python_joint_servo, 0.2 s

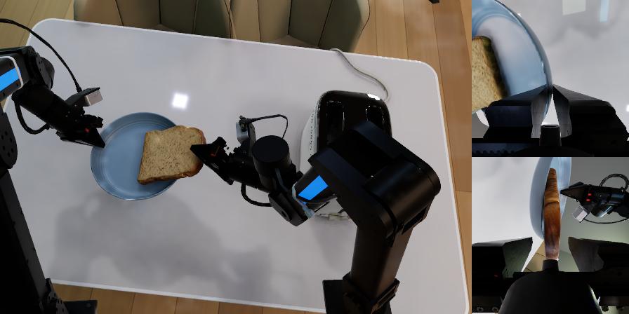R joints 35 108 26 62 -23 70, 308 8 225, 51 78 -36, 4 40 92, 53. L joints 9 136 94 -65 29 34, 372 234 171, -21 -48 -85, 31 79 -53, 7. Camera -4 0 940, 39 -8 -92, -8 -99 5
right.servo_j([0.614, 1.890, 0.459, 1.088, -0.404, 1.216])
right.gripper.move(0.053)
left.servo_j([0.152, 2.370, 1.642, -1.138, 0.504, 0.588])
left.gripper.move(0.007)

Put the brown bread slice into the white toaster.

right.servo_j([0.636, 1.937, 0.508, 1.075, -0.365, 1.233])
right.gripper.move(0.047)
left.gripper.move(0.000)
